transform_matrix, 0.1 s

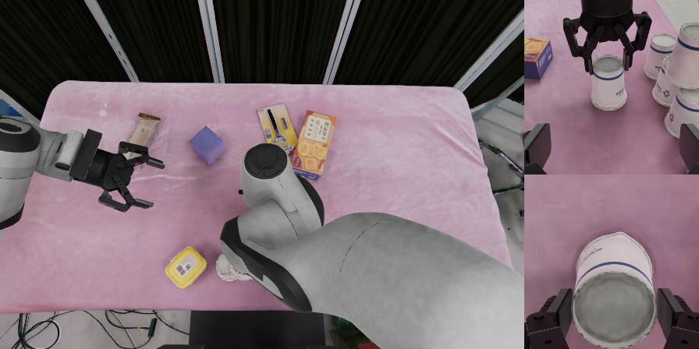R 433 -23 89, 0 0 -100, -100 -2 0, 56. L 460 219 216, -13 -86 -50, -99 15 0, 85. Camera 233 -16 863, 37 0 -93, 1 -100 1
right matrix: 0.017 -1.000 -0.002 0.433 -1.000 -0.017 -0.002 -0.023 0.002 0.002 -1.000 0.089; gripper: 0.056
left matrix: -0.078 -0.988 -0.132 0.460 -0.495 0.153 -0.855 0.219 0.865 -0.001 -0.501 0.216; gripper: 0.085

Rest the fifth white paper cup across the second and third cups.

right matrix: 0.016 -1.000 -0.002 0.433 -1.000 -0.016 -0.001 -0.023 0.001 0.002 -1.000 0.079
left matrix: -0.078 -0.988 -0.134 0.460 -0.494 0.155 -0.855 0.219 0.866 -0.001 -0.501 0.216
